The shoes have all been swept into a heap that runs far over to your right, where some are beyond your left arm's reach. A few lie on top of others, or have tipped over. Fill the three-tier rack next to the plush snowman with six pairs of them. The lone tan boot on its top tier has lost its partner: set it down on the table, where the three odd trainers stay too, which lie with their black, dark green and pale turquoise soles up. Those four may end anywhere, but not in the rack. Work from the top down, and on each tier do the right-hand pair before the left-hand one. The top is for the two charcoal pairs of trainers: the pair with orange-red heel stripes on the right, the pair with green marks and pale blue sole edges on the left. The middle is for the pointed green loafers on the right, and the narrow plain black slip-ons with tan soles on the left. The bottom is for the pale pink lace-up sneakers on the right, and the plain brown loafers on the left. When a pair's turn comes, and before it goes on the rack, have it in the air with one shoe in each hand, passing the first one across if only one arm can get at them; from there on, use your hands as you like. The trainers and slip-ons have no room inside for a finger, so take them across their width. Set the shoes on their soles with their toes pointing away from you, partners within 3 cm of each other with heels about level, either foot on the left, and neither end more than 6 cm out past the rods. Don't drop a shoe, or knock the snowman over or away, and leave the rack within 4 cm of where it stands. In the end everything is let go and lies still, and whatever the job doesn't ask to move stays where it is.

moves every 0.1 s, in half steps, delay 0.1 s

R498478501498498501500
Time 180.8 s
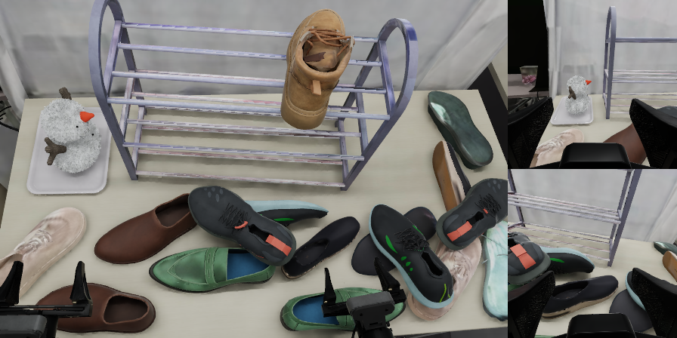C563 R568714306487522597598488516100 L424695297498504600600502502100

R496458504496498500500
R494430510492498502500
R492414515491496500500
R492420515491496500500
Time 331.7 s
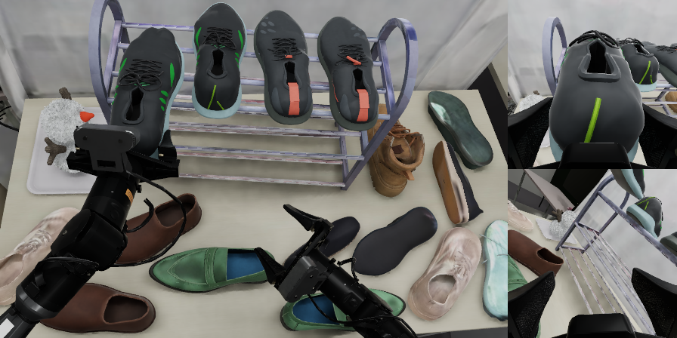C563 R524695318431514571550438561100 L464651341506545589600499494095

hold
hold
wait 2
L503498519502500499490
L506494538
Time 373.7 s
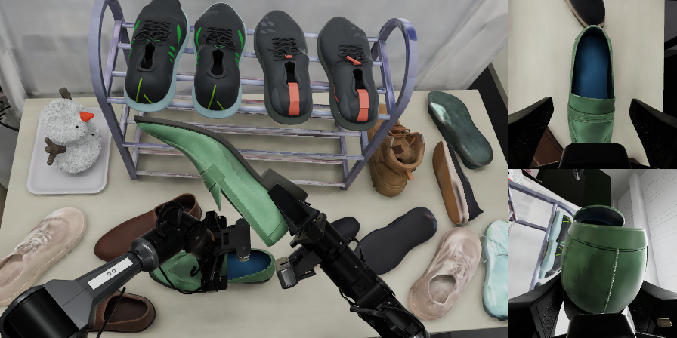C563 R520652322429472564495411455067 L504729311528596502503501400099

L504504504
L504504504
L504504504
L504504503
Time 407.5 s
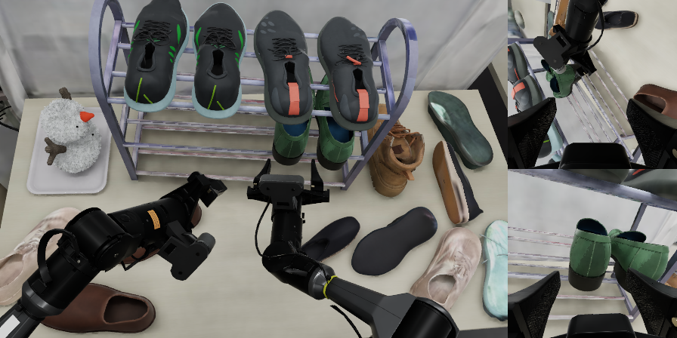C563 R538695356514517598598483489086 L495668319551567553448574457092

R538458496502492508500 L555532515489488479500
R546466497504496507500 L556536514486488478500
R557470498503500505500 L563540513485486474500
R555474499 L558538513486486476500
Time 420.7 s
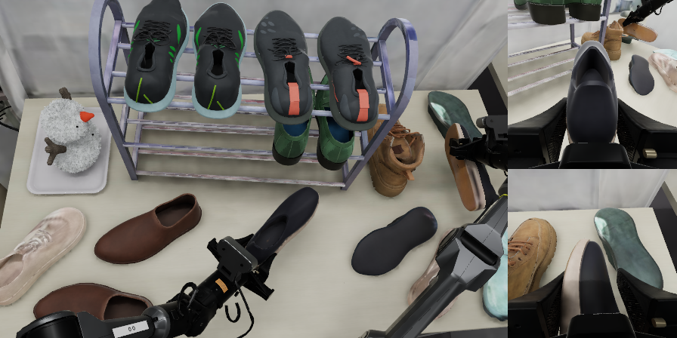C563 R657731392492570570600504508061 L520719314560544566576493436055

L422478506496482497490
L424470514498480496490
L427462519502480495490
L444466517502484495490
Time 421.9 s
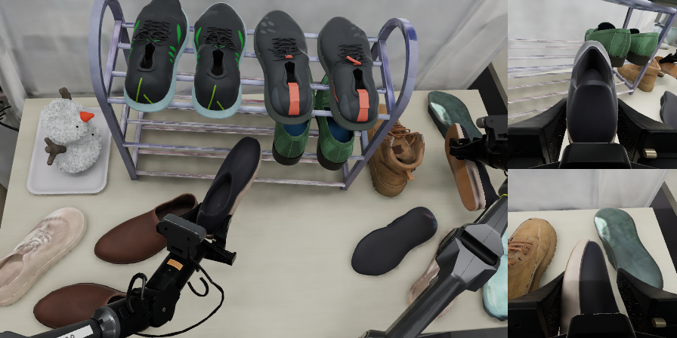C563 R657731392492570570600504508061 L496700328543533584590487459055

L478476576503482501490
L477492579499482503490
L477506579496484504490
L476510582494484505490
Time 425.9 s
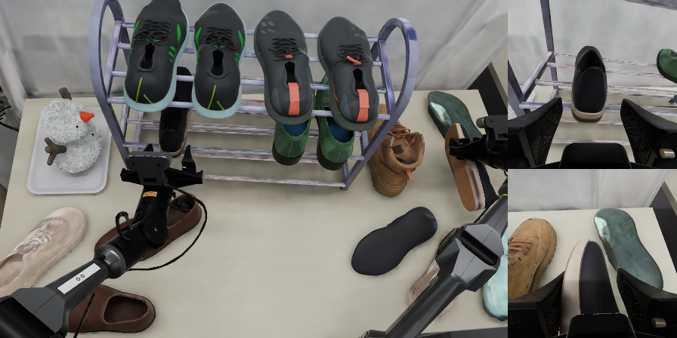C563 R657731392492570570600504508061 L472699360508536593599490495076

L491486478
L491486478
L492488479
L491492487
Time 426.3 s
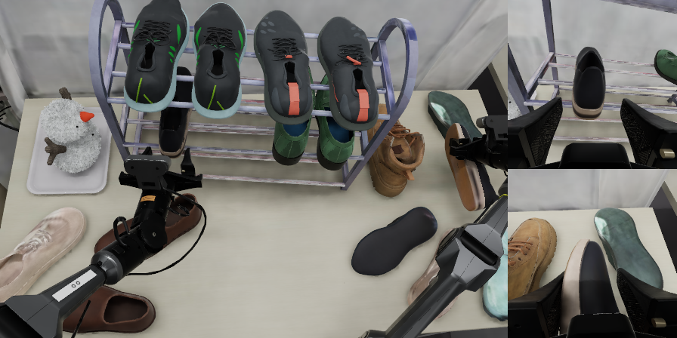C563 R657731392492570570600504508061 L472698357508536593599490495076

L490494489
L491494491
L492494493
L492494493
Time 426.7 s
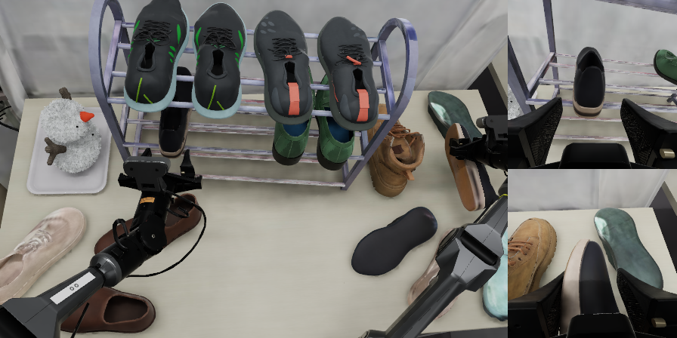C563 R657731392492570570600504508061 L471697357508536593599490495076

L492494493
L495496494
L496498497
hold
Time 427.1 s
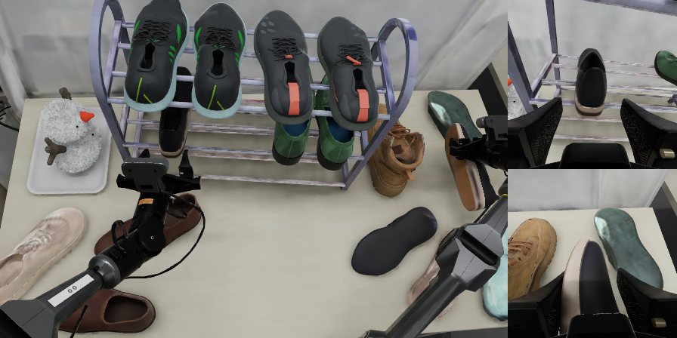C563 R657731392492570570600504508061 L471697356507536593599490496076

hold
hold
L511490495503506501515
L521480489505512502515
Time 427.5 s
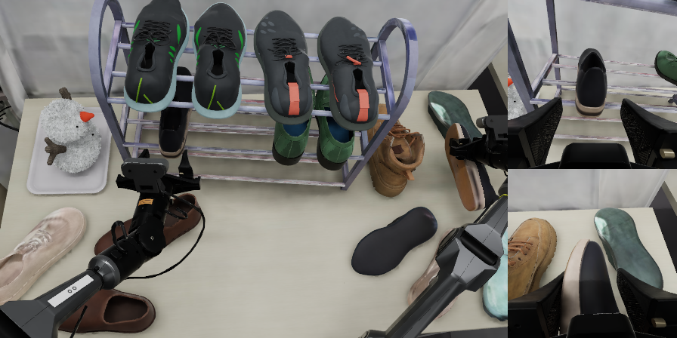C563 R657731392492570570600504508061 L471697356507536593599490496084

L537466481507522505507
L550460475509530509500
L562460464511536512500
L568464457511540517500
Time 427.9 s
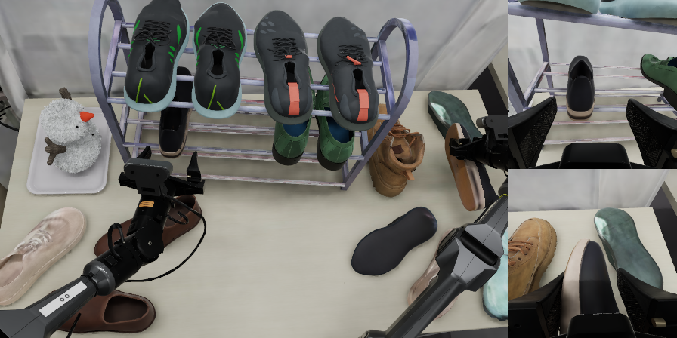C563 R657731392492570570600504508061 L476690352518531594598494483090

L573470450510544520500
L573476445509546522500
R489488492496504502490 L571484441508546525500
R477474485491510505490 L569492438506546526500
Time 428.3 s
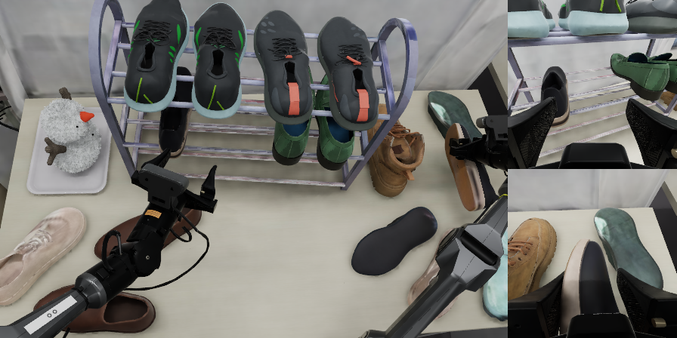C563 R656731391491571570600505507061 L487684344537528589592505460090

R463458476485518505490 L560500438505542527500
R454444472483522506490 L551506441505538527500
R457452477485520505490 L539510453505530522500
R456458471485520505490 L532512457504526521500
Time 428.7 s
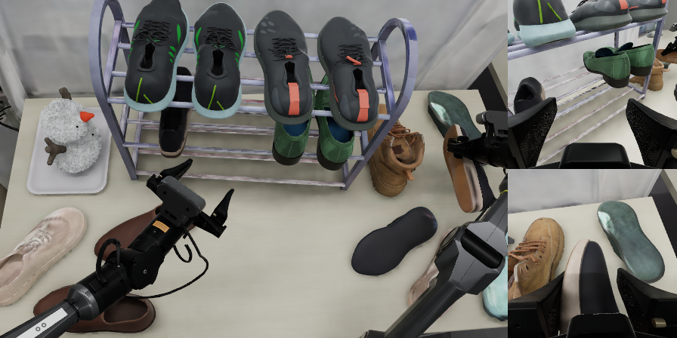C563 R650722387496577564600508497061 L495684336551530581580519443090

R452464459482522505490 L529514456502526521500
R451466451480524505490 L528514454502526521500
R450464449482526505490 L526518453503528523500
R446466447484524504490 L524520450505528527500
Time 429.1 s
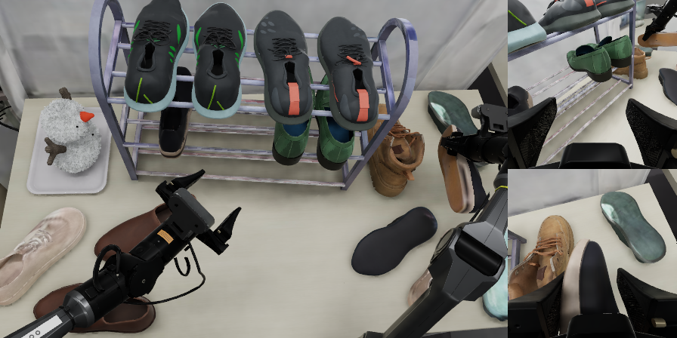C563 R641715379501583556598509484061 L500685329558534574568528433090

R451476451486522503490 L519522454501524524500
R450482449486520503490 L515524454501522524500
R448486446486522503490 L511524456502522526500
R451488447486522503490 L510524457505522527500
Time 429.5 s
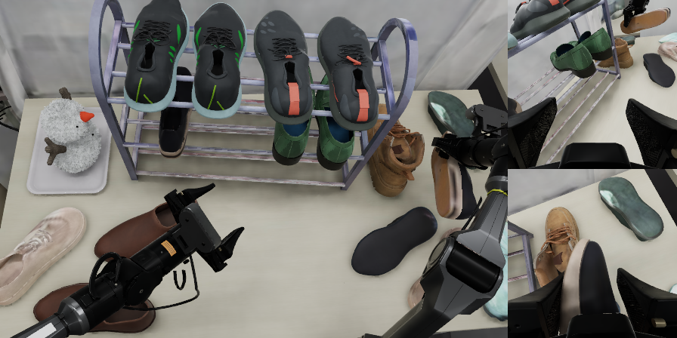C563 R632709370506587549595509472061 L502687322563540567555537425090

R446492447487522502490 L506524459505522527500
R443494446487522502490 L504526460505520527500
R439498441486522503490 L501528462506520529500
R462500461489514501490 L500522473502514521500
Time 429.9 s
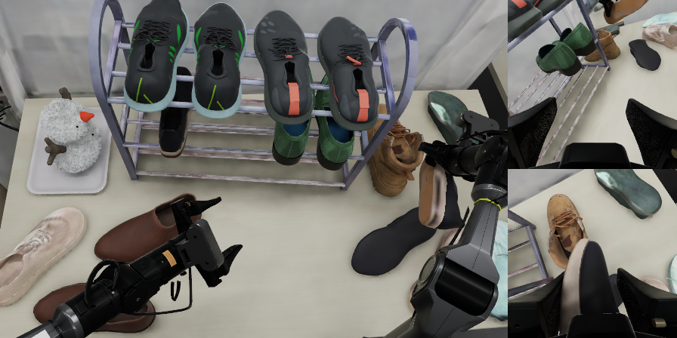C563 R622706361511590543591508460061 L503690315565547560539548421090

R460504460491514500490 L496522475502512521500
R451508456491514500490 L493522472502512521500
R442510448490520503490 L491524469504514525500
R457506468494514501490 L493520477503510519500
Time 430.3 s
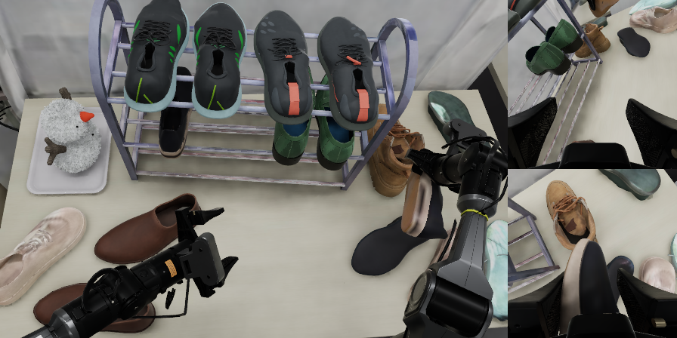C563 R613706354513592538588507453061 L503692311563552557526554420090

R454508472495512503490 L489522479504510521500
R443512471496512504490 L486522478505510522500
R432516463494514505490 L482526473505512527500
R452512475496510504490 L486520482504508521500
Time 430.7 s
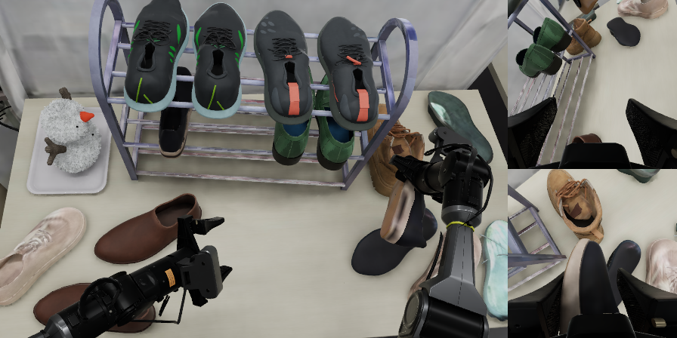C563 R603706348513593535584508447061 L501695307561557555514560421090

R451514482496510504490 L483520484504508521500
R442516482495508507490 L478520484505508522500
R427520479494510510490 L475524481507510528500
R445516485495508507490 L480520488506508521500
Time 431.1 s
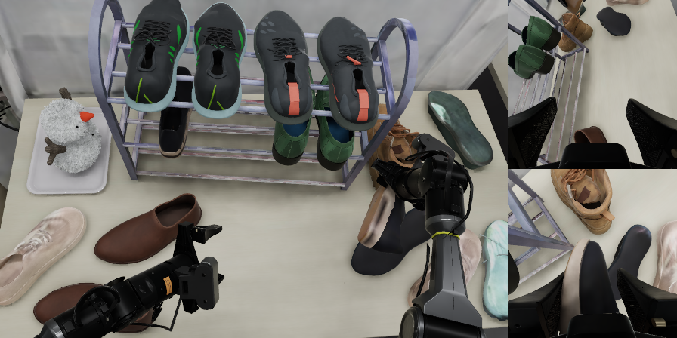C563 R592707345511593534581511443061 L499697304558562553504563423090

R445518485495508507490 L479518490507508523500
R438520484493506508490 L477516489507506523500
R426524482493506508490 L471518488509508527500
R447520489494504505490 L477514494506504521500
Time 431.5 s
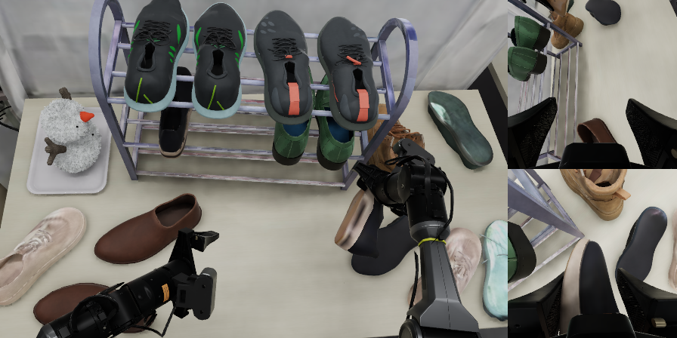C563 R581709343507594533579515441061 L496698302553565554491567427090

R447520489492506506490 L475514495508504521500
R441522490493504508490 L473512496509506522500
R431524488491506509490 L470512495510506524500
R424526487489504510490 L469512496511506526500
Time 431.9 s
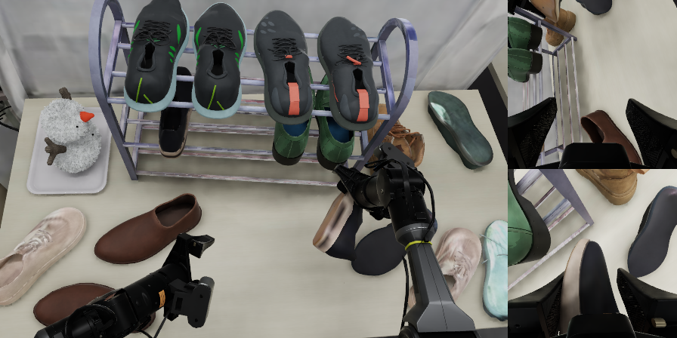C563 R570711341503595530577517439061 L493699301549568555482570431090

R419526490489504510490 L467510497514506529500
R427526490488504508490 L468508498514504527500
R427530492488504506490 L465506502515504526500
R423528494489504505490 L463504503515502526500
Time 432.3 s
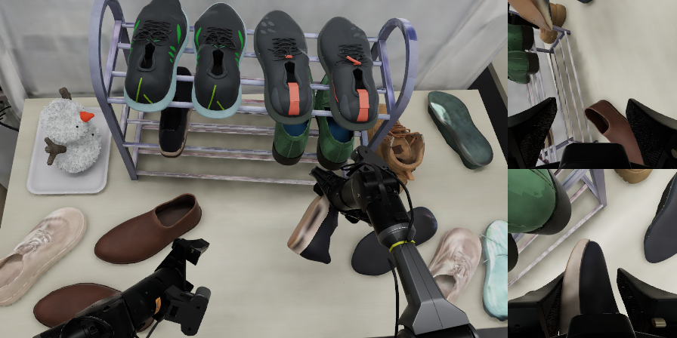C563 R558713340499596528576519437061 L489700300542569559469572438090

R429524498491504505490 L465502502514502524500
R427518501494504505490 L464498505517502525500
R420514507495502507490 L461496506519502524500
R419514508496502506490 L462494508519500524500
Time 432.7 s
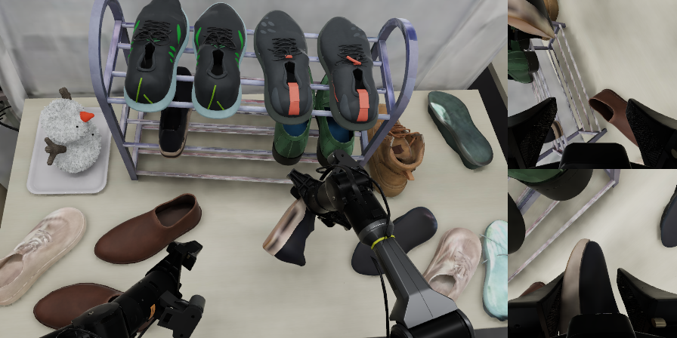C563 R545715338496597524574519436061 L484699299537568564457573447090

R415514509498502505490 L461488511522500525500
R413514510499504507490 L461484511523498527500
R414512512502504508490 L459482512523498524500
R413510515502502508490 L458478515525498523500
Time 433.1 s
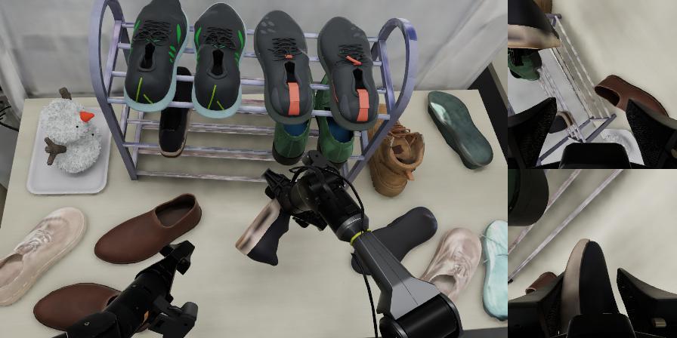C563 R531717338492597524573521435061 L480696300530564571446573457090

R410510517504502507490 L459472516527496522500
R420510518504502507490 L462472517526496520500
R418510519505504506490 L463472516525494519500
R416510520507504505490 L465470515524494517500
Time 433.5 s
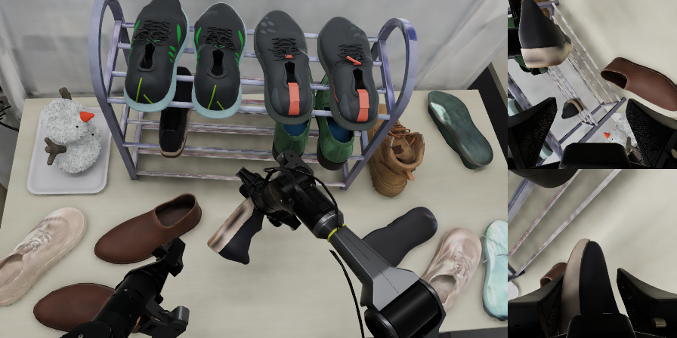C563 R518718339488596525572525435061 L475692301525556579438572468090

R412510520508504507490 L468470516523494515500
R409508519509502509490 L475478513516494510500
R412508520509502509490 L482488509510494506500
R418508519509502509490 L488496506504494504500
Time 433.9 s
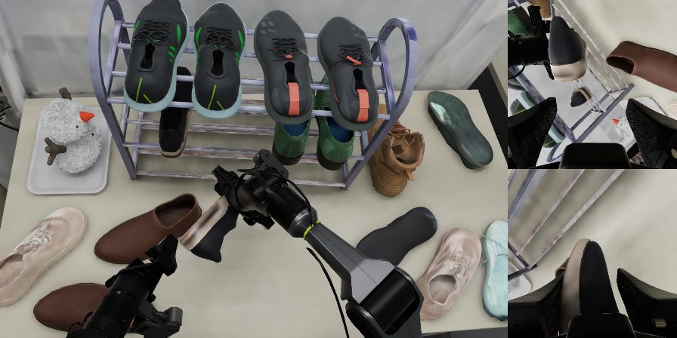C563 R503719341485595528570531435061 L472689302522550584435571475090

R433506518508502507490 L490498507502494504500
R445506515507502505490 L492498506
R453504513507502505490 L492498506
R459504512507502505490 L492498506
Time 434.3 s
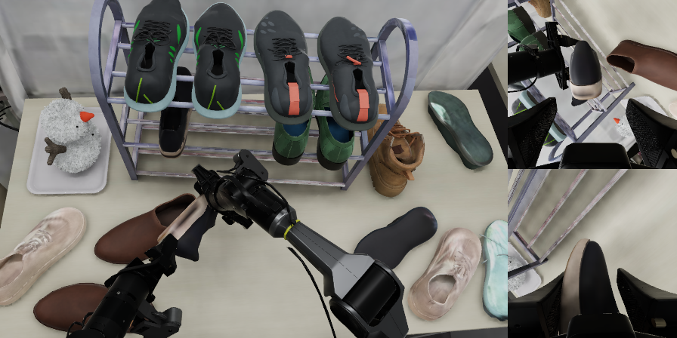C563 R494720341482593531568535436061 L472688302522550584434571475090

R463504512504502504490 L496498504
R469504514504500504490
R472504512504500504490
R474504511
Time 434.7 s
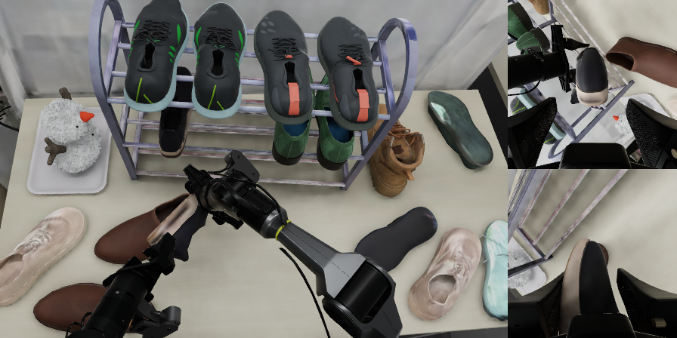C563 R490720342480593532567537436061 L471688303520549585434571475090

R471504510506500504490
R471504510506500504490
R479502511
R486502512
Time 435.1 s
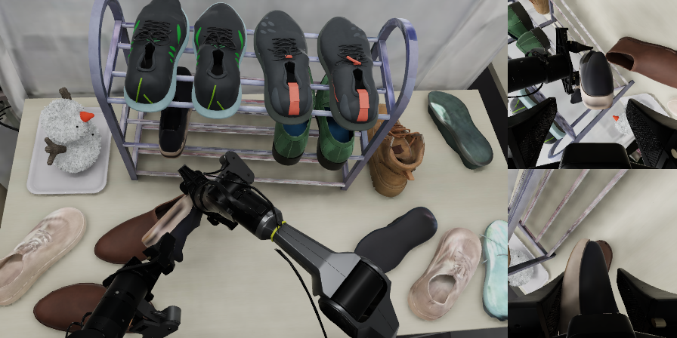C563 R487720342479592533567538436061 L471688303520549585434571475090

R490502512
R490502512
R490502512
R490502512
R493502508
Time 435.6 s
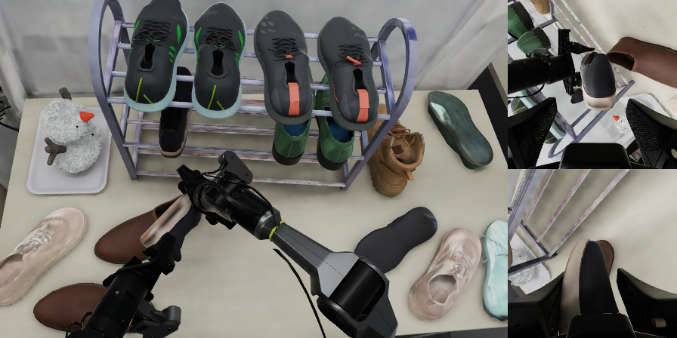C563 R486720343479592534567539436061 L471688303521549585434571475090

R496500504
hold
hold
hold
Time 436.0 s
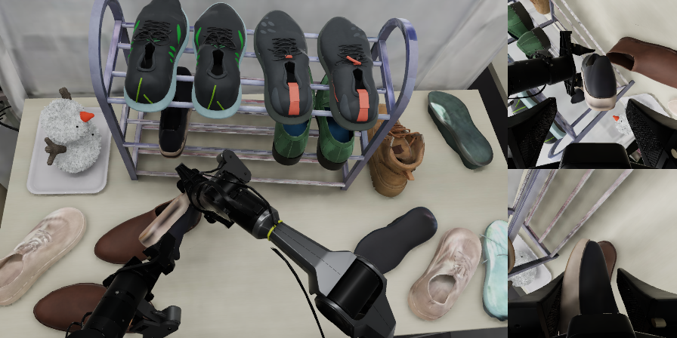C563 R486720343478591535567540437061 L471688303521549585434571475090

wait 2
L497510504502500495500
L495518507504500489500
L491530509504500487500
L493532508505504484500
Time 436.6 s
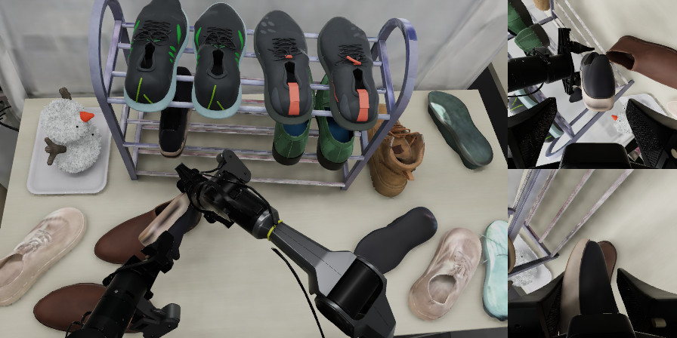C563 R486720343478591535567540437061 L470690304520547586437573474090

L495530512505504484500
L498528514505504484500
L505528522504504489500
L510526529502504495500
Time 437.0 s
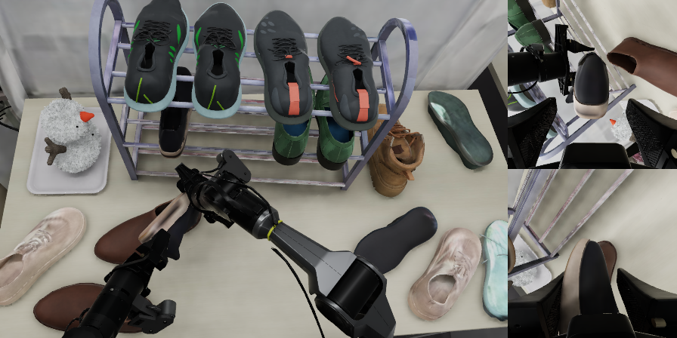C563 R486720343478591535567540437061 L469694307524542587444579477090

L511520521
L512524519
L511526517
L509526518
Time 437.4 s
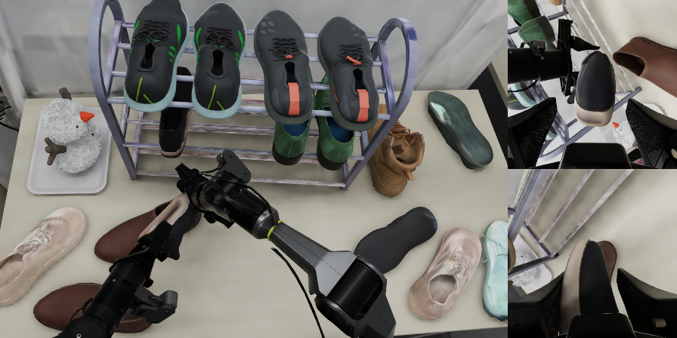C563 R486720343478591535567540437061 L470695311526540588445581479090

L509524513
L505520506
L505520506
L505522509
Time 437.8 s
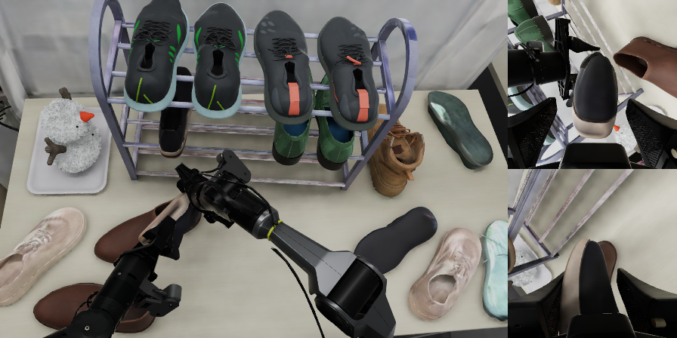C563 R486720343478591535567540437061 L471697314526540588445581479090

L505522511
L506522508
L504518504
L502514499
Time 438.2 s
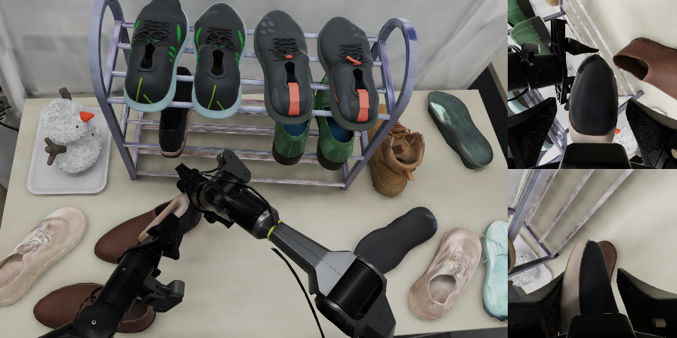C563 R486720343478591535567540437061 L473699316526541587444580479091

L499512498
L501514497
L501512497496502502460
L500512496498500501460
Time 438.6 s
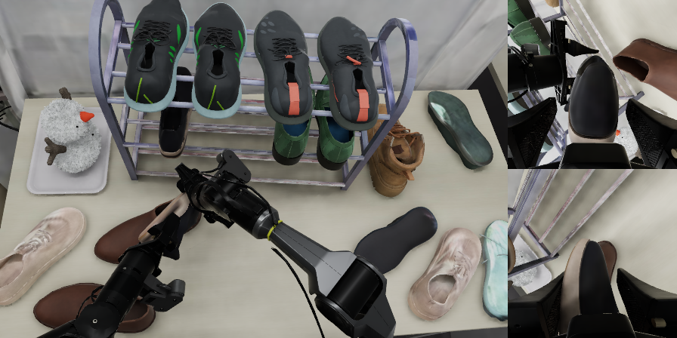C563 R486720343478591535567540437061 L473699316527542587444580479076

L498510496498500501460
L499506498498500501460
L497504499498500501460
L499504498499500503460
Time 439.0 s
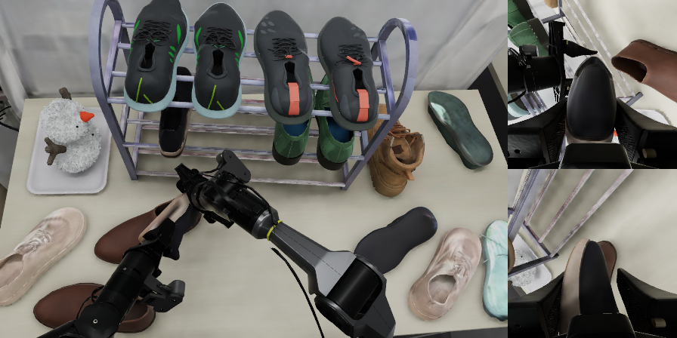C563 R486721343478591535567540437061 L473700316527542587444580478055

L501504497499500503460
L500502500
hold
hold
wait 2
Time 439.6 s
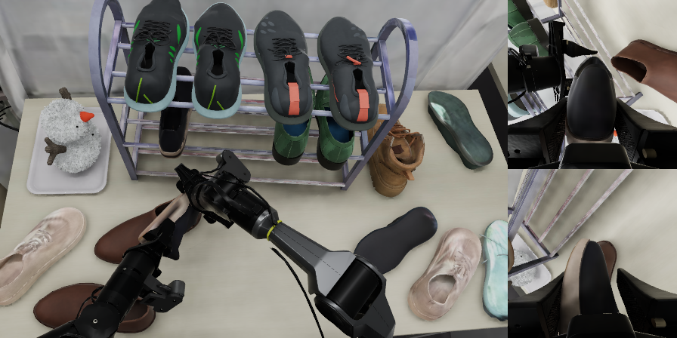C563 R486721343478591535567540437061 L473700316526542587444580478055

R500498500500500500524
R500498500500500500524
R500500500500500500519
R504506498 L501488502504500496490
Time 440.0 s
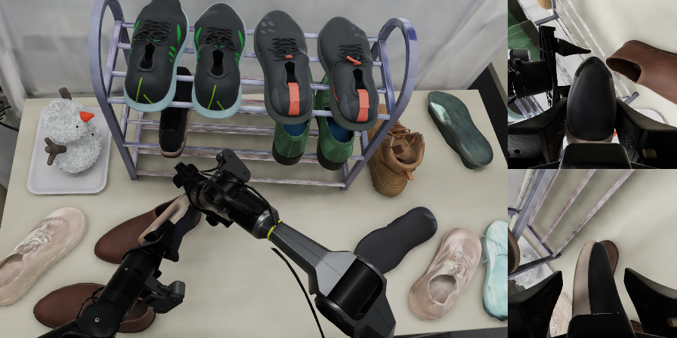C563 R485719344477591536566541437083 L472703315525545586442578476055

R505510497 L504484503504500494490
R504510498 L503486501504500494490
R503510496 L501488502
R508492489 L501488502
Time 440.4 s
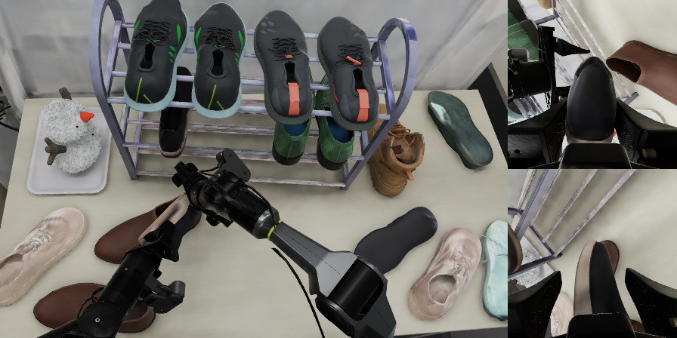C563 R485719344477591536566541437083 L472702316525544586443579476055

R513474482 L500490500
R520452474 L502492499
R522436469 L502496499
R524424468 L504500500496500496490
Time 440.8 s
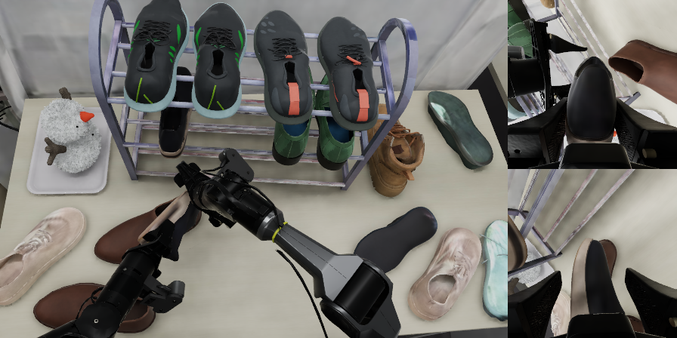C563 R488713341478591535566541436083 L472701316526543586443579477055

R525418469503500501500 L509504500491498491490
R529416474506500504500 L514506497487498487490
R532416479513500507500 L517508498482496482490
R533426486513502507500 L517510498482496482490
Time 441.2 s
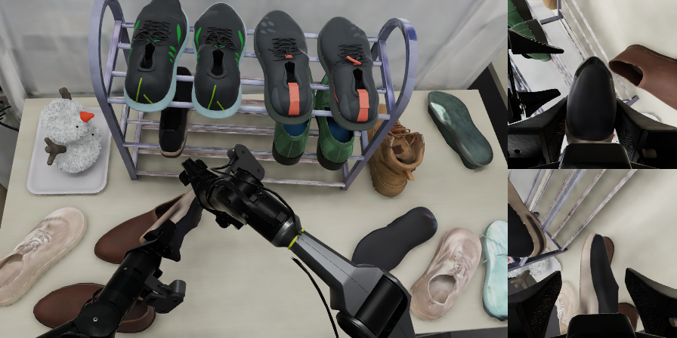C563 R491699337475589539564545438083 L473701315527546585449582473055

R536428486514502506500 L519512497481498485490
R540434482514502506500 L521512498481498485490
R546434479514502506500 L522512500480498483490
R533456486509502504500 L520510499485500488490
